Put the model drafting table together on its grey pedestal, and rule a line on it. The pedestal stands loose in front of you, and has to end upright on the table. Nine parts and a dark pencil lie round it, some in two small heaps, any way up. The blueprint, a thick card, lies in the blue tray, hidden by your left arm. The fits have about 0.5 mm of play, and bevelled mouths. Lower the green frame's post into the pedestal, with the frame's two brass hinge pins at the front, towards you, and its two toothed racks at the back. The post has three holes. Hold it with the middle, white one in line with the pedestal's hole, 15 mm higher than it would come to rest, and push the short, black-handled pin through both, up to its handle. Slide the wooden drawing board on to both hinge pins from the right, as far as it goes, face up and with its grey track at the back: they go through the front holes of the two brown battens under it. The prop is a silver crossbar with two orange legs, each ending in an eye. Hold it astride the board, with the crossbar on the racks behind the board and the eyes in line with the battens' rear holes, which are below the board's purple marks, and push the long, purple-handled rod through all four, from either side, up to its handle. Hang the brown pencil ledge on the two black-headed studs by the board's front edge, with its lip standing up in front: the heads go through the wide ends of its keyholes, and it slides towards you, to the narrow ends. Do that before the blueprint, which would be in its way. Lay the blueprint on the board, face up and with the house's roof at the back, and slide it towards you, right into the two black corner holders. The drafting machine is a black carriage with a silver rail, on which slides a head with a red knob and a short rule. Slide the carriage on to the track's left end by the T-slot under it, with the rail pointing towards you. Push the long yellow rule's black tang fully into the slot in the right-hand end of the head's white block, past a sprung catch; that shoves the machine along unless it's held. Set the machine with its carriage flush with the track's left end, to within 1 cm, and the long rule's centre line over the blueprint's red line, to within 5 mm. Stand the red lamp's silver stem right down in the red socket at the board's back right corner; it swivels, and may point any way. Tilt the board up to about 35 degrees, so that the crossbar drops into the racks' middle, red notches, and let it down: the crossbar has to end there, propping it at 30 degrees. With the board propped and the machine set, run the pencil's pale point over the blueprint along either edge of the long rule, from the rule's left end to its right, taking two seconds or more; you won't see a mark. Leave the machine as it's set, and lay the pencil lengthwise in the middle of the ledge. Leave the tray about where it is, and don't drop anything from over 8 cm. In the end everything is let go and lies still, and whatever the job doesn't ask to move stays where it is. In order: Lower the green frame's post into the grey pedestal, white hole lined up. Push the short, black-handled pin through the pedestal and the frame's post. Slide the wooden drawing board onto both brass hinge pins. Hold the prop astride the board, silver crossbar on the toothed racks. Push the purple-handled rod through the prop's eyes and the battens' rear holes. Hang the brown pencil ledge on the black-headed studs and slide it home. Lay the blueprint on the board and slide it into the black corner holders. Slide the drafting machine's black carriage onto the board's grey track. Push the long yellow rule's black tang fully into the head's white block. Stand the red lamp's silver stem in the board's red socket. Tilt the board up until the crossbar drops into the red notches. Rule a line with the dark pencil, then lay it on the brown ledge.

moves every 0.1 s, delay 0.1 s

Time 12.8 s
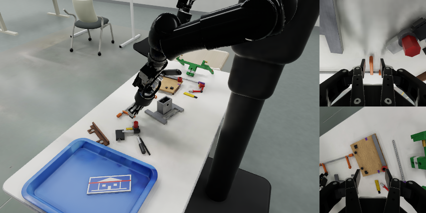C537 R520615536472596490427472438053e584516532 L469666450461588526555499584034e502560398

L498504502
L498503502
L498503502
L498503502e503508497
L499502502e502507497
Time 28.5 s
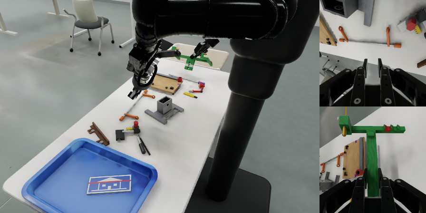C537 R546639548429569486460444428023e633553536 L475636446477582551556468576025e494534377

R480483455503481499490 L495507465491515500500
R480483453503480500490 L495507464491516500500
R478483449504479500490 L495507461490517500500
R477483446505477500490 L494508459489518501507
R475484443506476501490 L494508456489519501507
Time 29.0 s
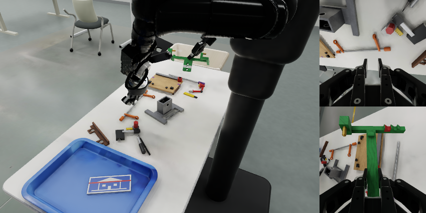C537 R540634535433570475474446420023e630552537 L473638437484587547568475569028e494532374

R475485444507477501490 L494508457489519501500
R474486442507476502490e475498504 L494508455488520501500
R474486441509476502490e472498504 L494508454488520501500
R476488444508477502490 L494508456488519500500
R475489443510476503490 L493508455488520500500
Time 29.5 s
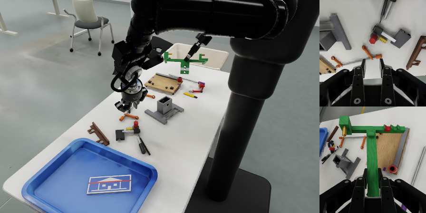C537 R533630518440572465495452412023e623552538 L471640424492592539581483555031e494530374

R475489442510476503490 L493508453488521500500
R476490447510478504490 L493507456489519501500
R476491445511477504490 L494507457489519501500
R475492444512477505490 L494507458489519501500
R477493449512479505490 L495506463490517500500
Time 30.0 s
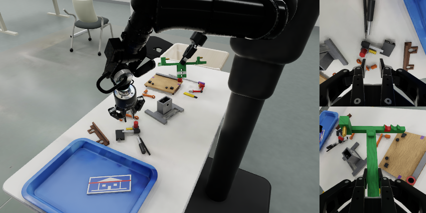C537 R527628505446574460514460409023e616552538 L469642413498595532590488542031e494530374

R476494447513478506490 L496505472492513500500e500503498
R475494445514477506490 L498503481495509500500e500503497
R477495451513479506490 L499503487496505500500
R476495449514479507490 L500502492498503500500
R475496447514478508490 L500502494
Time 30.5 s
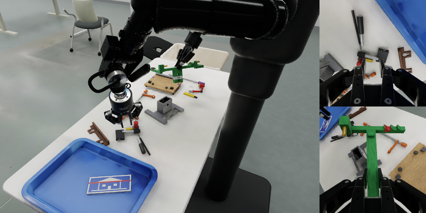C537 R520626490451576458536473410023e604554536 L468643407500597526594491533031e494530373

R478497452513480507490e459500487 L501502496
R477498450514479508490e456499484 L501501497
R476499448515479509490
R478499455514482508490
R478500456514482509490
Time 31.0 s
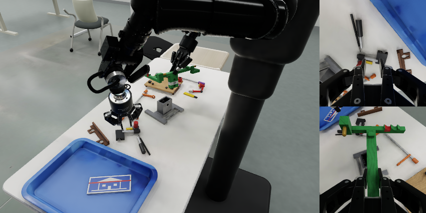C537 R514626476454578459554488417023e594555531 L468643406500597525594491532031e494530373

R480501459513483509490
R481502462512485508490
R483502466511486508490
R487502474508490506490
R489505480507492505490
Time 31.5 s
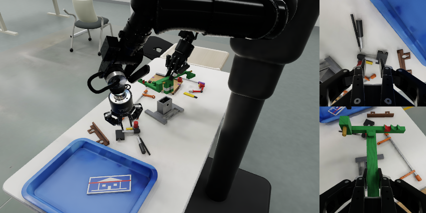C537 R509627467454579460564499423023e586556527 L469643406501597525594491532031e494530373

R491507485505494504490
R493508488504495503490
R493508491503496503490
R495508492503496503490 Le500503496
R495507493502497502490 Le500503495
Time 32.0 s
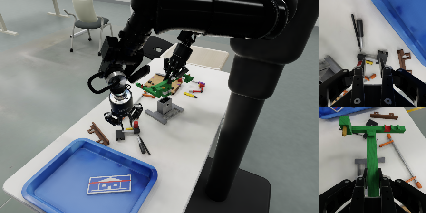C537 R508630463454580461568504427023e582557524 L469643406500597526594491533031e494530373

R496507493502497502490
R496507494502497502490
R496506495502498502490
R497504496
R498502496
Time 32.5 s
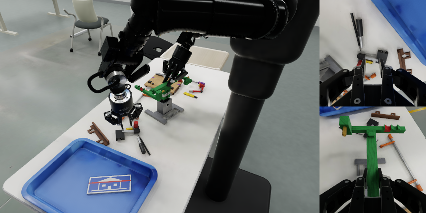C537 R507632462454580462569505428023e581557522 L469643406500597526594491532031e494531372

R498501497
R499501498
R499501498
R499500498
hold
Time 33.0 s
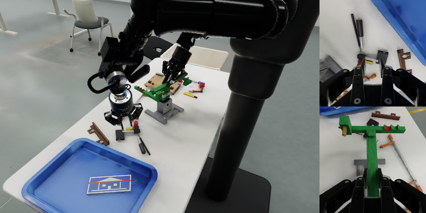C537 R507632462453580462569507428023e581558522 L469643406501597525594491532031e494531371

hold
hold
hold
hold
hold
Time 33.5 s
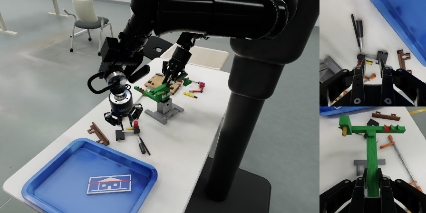C537 R506632462453580462569507428023e581558522 L469643406500597525594491533031e494531371

R500501501
R500504502499500499490
R500505502
R501505502
R501504501
R501503500
R501502500
R501502500
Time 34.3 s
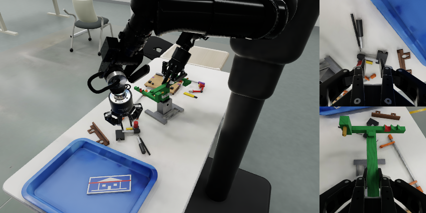C537 R506633462454580462570506428023e581558521 L469643406500597525594491533031e494531372

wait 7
R499499500
R499500500
R499501500
R499502500
R499503500
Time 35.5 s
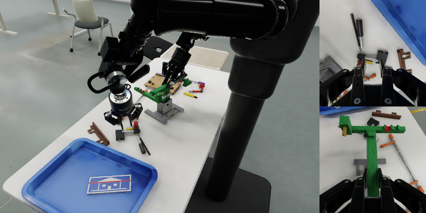C537 R506634462454580461570506428023e581558521 L469643406500597526594491532031e494531372

R500503500
R500504500
R500504500
R500504500
R500504500
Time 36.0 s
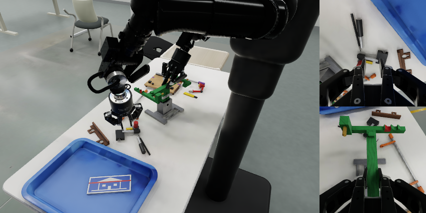C537 R506635462454580461570506428023e581559521 L469643406500597526594491532031e494531372

R500505500
R501505500
R501505500
R501507500
R500509500
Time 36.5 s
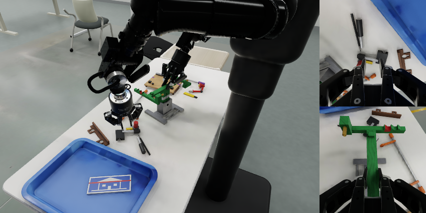C537 R506636462454580461570506428023e581559520 L469643406500597526594491532031e494531372

R500511500
R500512500
R500512500
R500513500
R500513501
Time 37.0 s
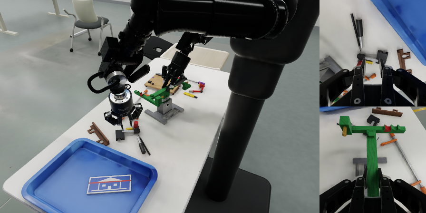C537 R506639462454580461570506428023e580560519 L469643406500597526594491532031e494531372

R500514501
R500514501
R500513501
R500511501
R500511501
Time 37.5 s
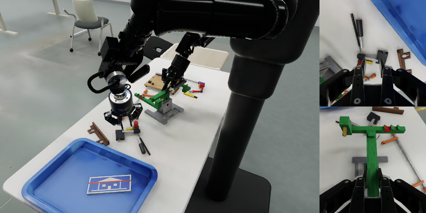C537 R506642462454580461570506428023e580562518 L469643406500597526594491532031e494531372

R500510501
R500510501
R500508501
R500506501
R500504501
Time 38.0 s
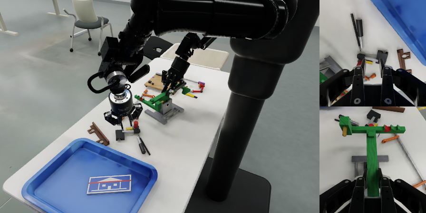C537 R506645462454580461570505429023e580563517 L469643406500597526594491532031e494531372

R500503501
R500502501
hold
hold
hold
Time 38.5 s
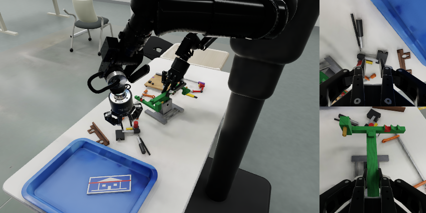C537 R506645462454580461570506428023e580563517 L469644406500597525594491533031e494531372

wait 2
L507509494497500500500
L513518487493500500500
L522526479490500500500
L528531473487500499500
L530532471486500499500
L531531468485501500496
L530528468486501500500
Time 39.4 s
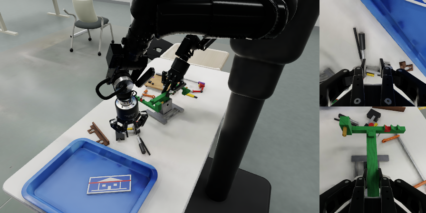C537 R506645462454580461570506428023e580563517 L476652398500599513594495534029e494534373

L528525469487501500500
L525521472488501500500
L520516478491501500500
L515516483493501500500
L511515488495501500500
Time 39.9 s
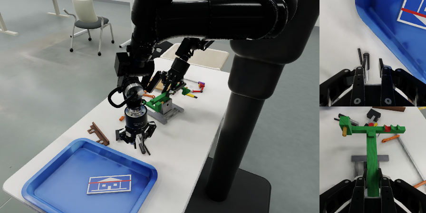C537 R506645462454580461570506428023e580563517 L481657392500600504594499533028e494537374

L508515492496501500500
L506514494
L503513496
L502512497
L502511498
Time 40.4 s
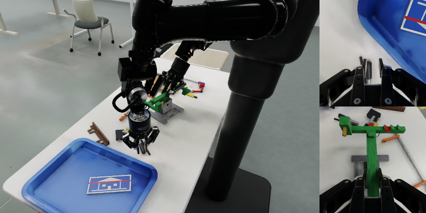C537 R506645462454580461570506428023e580563517 L484661389501600500595499533028e494540375

L501510498
L501508499
L500506499
L500504500
L499503501
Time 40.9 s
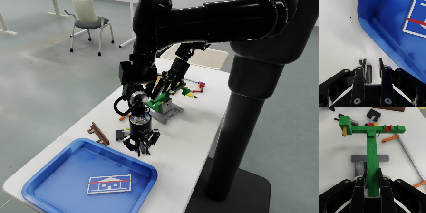C537 R506645462454580461570506428023e580563517 L484663389501600500594500533028e494542375

L499502501
hold
hold
hold
hold
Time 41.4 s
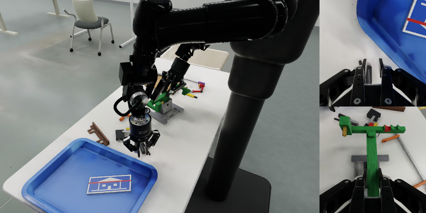C537 R506645462454580461570506428023e580563517 L484664389500600500595500533028e494542376

hold
L501502501
L501504501
L502506500
L501506500
L502507500
L501507500
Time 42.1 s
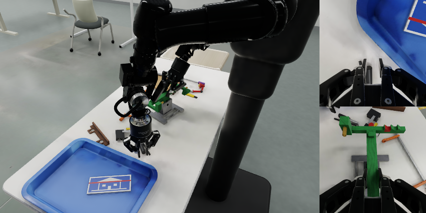C537 R506645462454580461570506428023e580563517 L484665389500600500595500532028e494544376

L502508500
L501507500
L501507500
L501507500
L501506500
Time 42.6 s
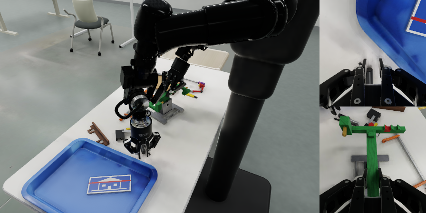C537 R506645462454580461570506428023e580563517 L484667389500600500595500532028e494546377

L501506500
L502505501
L503504502
L505503502
L506502502
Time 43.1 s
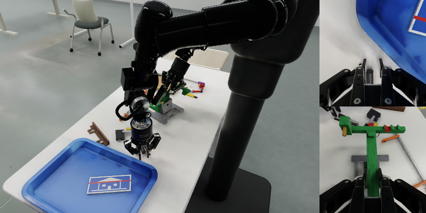C537 R506645462454580461570506428023e580563517 L485669389500600500595500532028e495547377

L507501502
L508501502
L508501502
L509500502
L510500503
